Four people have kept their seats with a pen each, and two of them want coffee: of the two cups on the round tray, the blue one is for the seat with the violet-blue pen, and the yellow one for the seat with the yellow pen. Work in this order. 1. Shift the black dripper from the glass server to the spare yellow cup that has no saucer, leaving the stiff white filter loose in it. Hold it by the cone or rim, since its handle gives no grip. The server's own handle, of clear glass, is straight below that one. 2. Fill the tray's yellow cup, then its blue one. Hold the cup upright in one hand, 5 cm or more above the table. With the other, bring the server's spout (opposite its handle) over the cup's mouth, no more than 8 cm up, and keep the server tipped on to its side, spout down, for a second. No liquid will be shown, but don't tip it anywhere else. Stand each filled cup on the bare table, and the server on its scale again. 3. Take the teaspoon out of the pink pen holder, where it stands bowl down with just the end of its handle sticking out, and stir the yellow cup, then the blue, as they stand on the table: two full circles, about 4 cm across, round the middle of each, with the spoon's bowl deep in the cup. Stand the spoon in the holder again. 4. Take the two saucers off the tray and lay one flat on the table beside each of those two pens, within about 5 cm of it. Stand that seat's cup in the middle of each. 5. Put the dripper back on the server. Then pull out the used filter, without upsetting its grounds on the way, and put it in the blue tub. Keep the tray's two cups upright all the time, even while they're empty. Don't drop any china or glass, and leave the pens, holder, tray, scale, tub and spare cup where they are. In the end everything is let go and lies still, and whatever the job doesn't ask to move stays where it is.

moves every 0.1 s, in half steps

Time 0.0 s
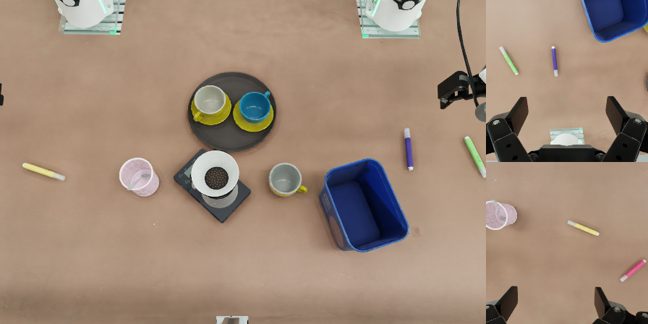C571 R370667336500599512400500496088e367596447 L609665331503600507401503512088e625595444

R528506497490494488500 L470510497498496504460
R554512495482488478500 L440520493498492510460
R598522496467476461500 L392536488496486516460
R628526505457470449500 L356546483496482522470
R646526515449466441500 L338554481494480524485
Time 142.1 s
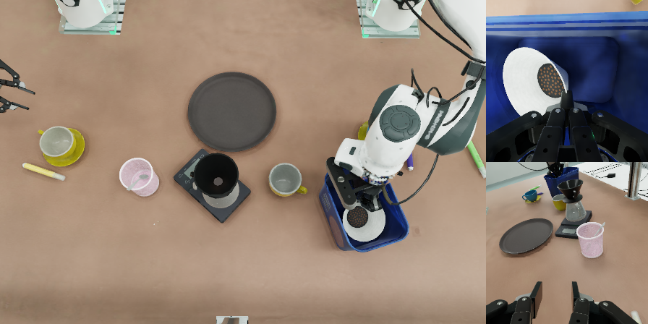C571 R368708360583554483467523408038e356595454 L576739302505599484472517594002e613618410

L494498504
L498500504
L500500504
L500500504
L500500504
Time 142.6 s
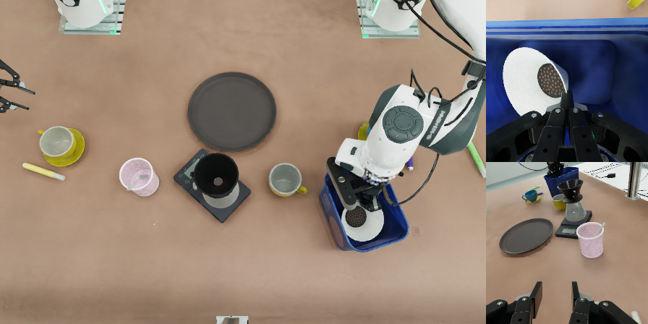C571 R368708360583554483467523408038e356595454 L576739303504599485472516595002e613618410

L500500504
hold
hold
hold
hold
hold
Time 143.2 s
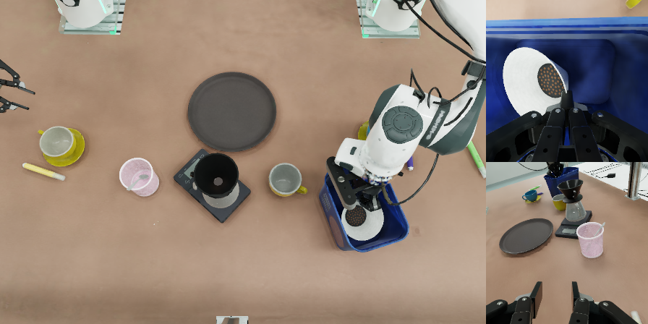C571 R368708360583554483467523408038e356595454 L576739303504599485472515595002e613618410

L500498500500500500526
L500498500500500500526
L500500500500500500525
L502500502500500500514
L502468502
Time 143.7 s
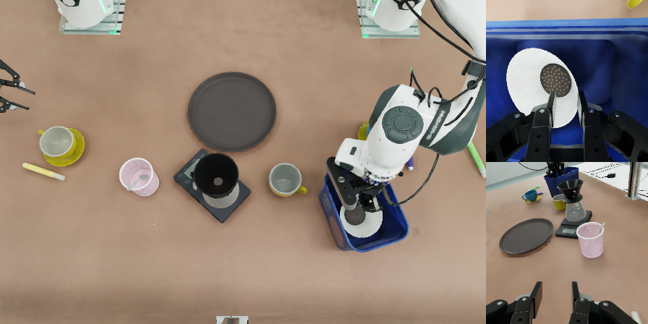C571 R368708360583554483467523408038e356595454 L575738303504599485472515595028e614617411

L502436502
L502392502
L504358506
L506340508
L506338510
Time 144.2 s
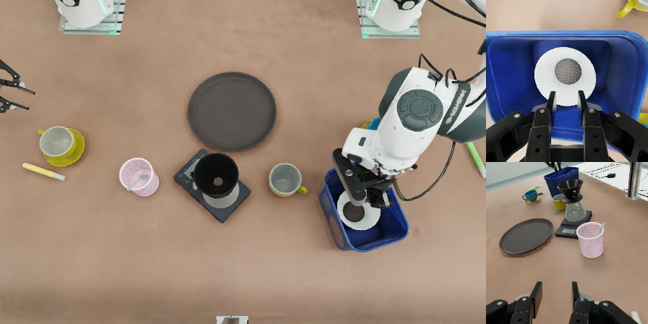C571 R368708360583554483467523408038e356595454 L575718302504599485471515595028e615612416

L506344510
L506352508
L506380506
L506404504
L506446502
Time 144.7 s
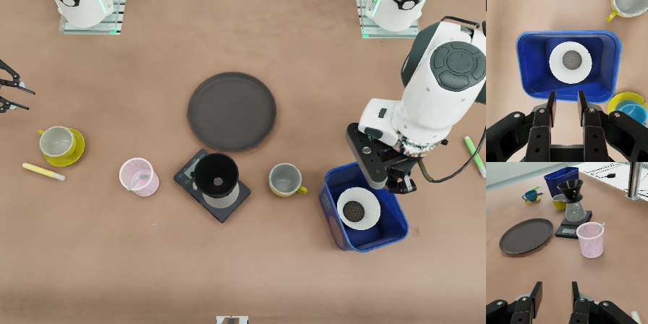C571 R368708360583554483467523408038e356595454 L575693303504599485472515595028e616606423

L504478500
L504498500
L504504500
L506504500
L506504500
L504504500
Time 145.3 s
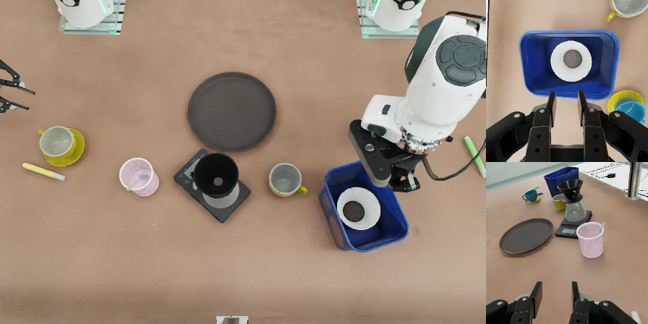C571 R368708360583554483467523408038e356595454 L575691303504599485472515595028e616606424

L502504500
hold
hold
hold
hold
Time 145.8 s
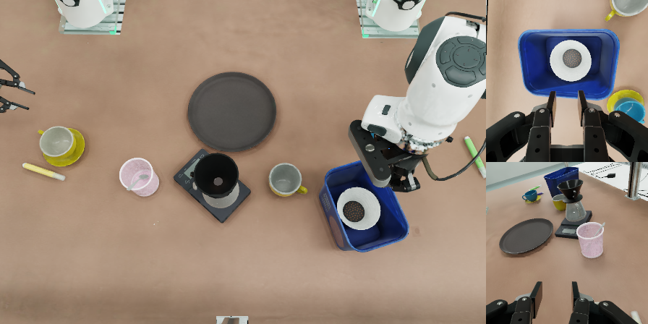C571 R368708360583554483467523408038e356595454 L576691303504599486472515595028e616606424

hold
hold
hold
hold
hold
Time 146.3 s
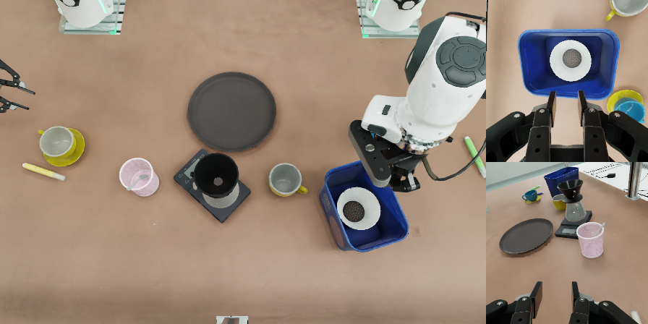C571 R368708360583554483467523408038e356595454 L576691303504599486472515595028e616606424

hold
hold
hold
hold
hold
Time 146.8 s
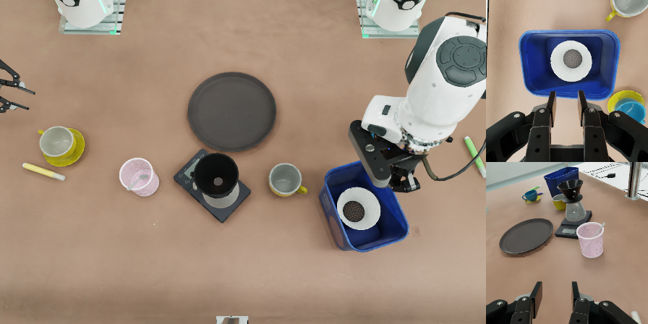C571 R368708360583554483467523408038e356595454 L575691303504599485472515595028e616606424

done
